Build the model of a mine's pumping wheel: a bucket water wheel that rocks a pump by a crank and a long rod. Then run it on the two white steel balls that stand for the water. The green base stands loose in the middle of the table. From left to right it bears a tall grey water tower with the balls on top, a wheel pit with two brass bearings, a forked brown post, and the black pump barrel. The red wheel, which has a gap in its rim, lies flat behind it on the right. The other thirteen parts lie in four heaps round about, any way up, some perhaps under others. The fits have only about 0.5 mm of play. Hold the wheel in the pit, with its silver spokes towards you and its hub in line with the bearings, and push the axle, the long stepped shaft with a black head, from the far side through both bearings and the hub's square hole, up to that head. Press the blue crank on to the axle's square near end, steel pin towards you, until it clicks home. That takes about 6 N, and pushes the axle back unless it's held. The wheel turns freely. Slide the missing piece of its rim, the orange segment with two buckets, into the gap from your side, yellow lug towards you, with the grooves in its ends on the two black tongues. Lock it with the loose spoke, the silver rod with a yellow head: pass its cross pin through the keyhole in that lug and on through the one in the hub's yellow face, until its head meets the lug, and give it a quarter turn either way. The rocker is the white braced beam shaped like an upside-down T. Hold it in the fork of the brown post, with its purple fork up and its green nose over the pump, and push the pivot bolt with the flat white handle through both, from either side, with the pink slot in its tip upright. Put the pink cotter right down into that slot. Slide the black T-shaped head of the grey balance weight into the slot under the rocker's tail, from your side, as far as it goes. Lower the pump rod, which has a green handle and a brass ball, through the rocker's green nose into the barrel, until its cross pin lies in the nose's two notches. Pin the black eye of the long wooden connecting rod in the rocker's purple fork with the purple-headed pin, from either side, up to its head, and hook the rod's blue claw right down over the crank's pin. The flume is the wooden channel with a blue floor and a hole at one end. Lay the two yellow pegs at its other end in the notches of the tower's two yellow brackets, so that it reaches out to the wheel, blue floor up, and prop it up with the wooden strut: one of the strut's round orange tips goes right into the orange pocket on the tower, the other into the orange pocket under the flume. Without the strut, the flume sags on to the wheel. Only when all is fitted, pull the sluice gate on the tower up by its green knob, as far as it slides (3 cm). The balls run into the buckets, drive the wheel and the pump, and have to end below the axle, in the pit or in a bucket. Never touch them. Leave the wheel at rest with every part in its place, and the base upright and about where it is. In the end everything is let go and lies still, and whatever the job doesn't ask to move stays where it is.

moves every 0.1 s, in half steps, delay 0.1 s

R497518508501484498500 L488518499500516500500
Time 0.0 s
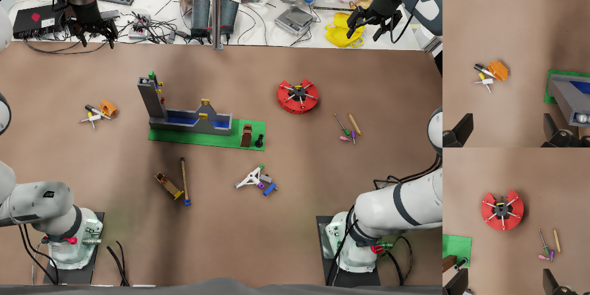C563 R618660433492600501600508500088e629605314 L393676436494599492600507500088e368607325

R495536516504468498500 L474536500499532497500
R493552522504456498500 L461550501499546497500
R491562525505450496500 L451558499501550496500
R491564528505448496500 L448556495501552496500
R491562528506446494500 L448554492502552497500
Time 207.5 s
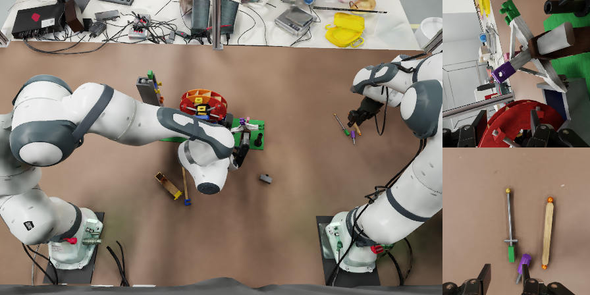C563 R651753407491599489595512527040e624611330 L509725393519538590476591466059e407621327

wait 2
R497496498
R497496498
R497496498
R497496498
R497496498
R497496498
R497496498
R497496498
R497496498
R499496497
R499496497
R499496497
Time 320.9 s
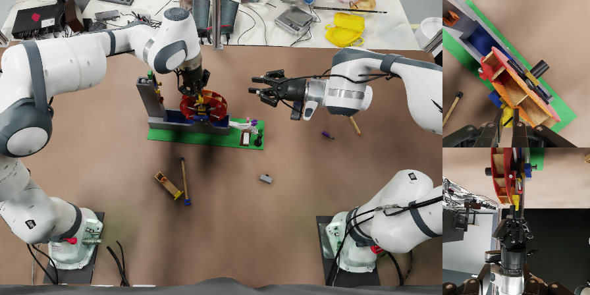C563 R525677398405518527474505404041e641604296 L480709410511599500574492567016e391612327

L501500496
L501500496
L501500496
L501500496
L501500496
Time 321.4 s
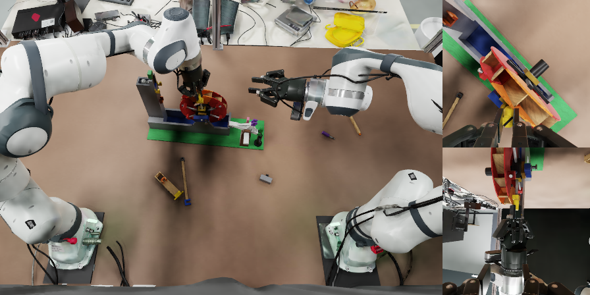C563 R525677398405518527474505404041e641604296 L480709410511599500575491566016e391612327

hold
hold
hold
hold
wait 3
R498494506513492494500 L499500497500500500526
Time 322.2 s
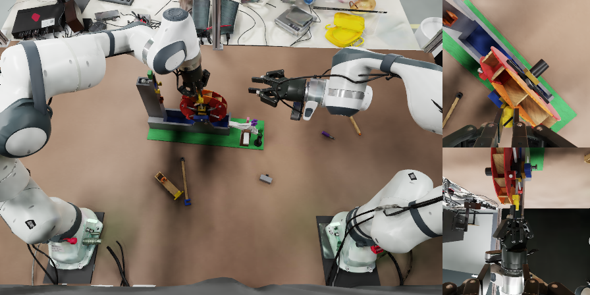C563 R525677398405518527474505404041e641604296 L480709410512599500575491566016e391612326

R497488512525484490500 L499500497500500500526
R496480521537476488500 L499500497500500500526
R496472528544474488500 L500498500500500500516
R494474534545472489500 L501490506
R490482537547470488500 L499484509
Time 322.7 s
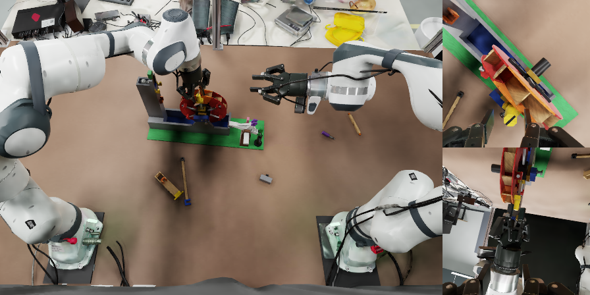C563 R526674398404522519486522404041e641604296 L480709409512599500575491566042e390612326

R487488537545468489500 L497474508
R482494541545468489500 L497468508
R480498544547466490500 L494462508
R479502546547466490500 L494458508
R479502546547466490507 L495446511
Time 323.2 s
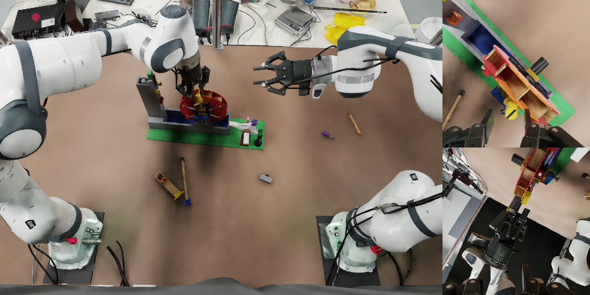C563 R527668400403524507506549413041e639603299 L480705408512599500575490566042e389611325

R479502546546464492507 L494436513
R480500544547464495507 L504430505500514500500
R480500544547464495500 L513428494501526498500
R482502546545462496500 L526440486502540497500
R481502543545462496500 L537452477503546495500
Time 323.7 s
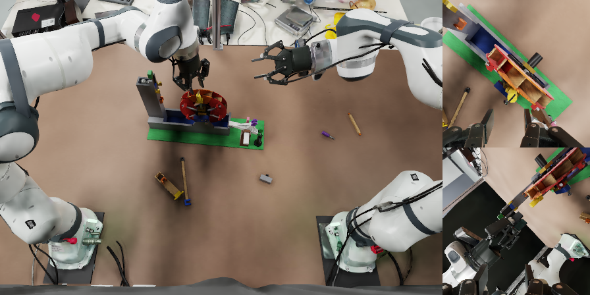C563 R526664404404528494524571433048e633603305 L480694407513599500580489559042e387610322

R481502543546462499500 L545466472504550493500
R481502543546460499500 L546472470504552493500
R481502543545460501500 L546478470504554493500
R481502543544460503500 L545480472504554493500
R481504543544460503500 L544484474504552493500
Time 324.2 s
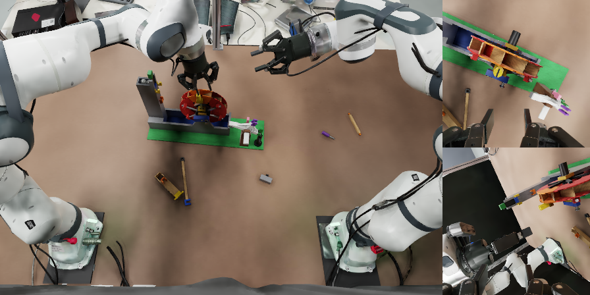C563 R526660408406530482535585462048e626605312 L487688400518598497594483529042e387609320

R482506541544458505500 L544486474506552492500
R482506541544458505500 L544490474506552492500
R482506541543456507500 L544494474508552491500
R482506541543456507500 L545500475509552489515
R484506539542456509500 L550506475509552489515
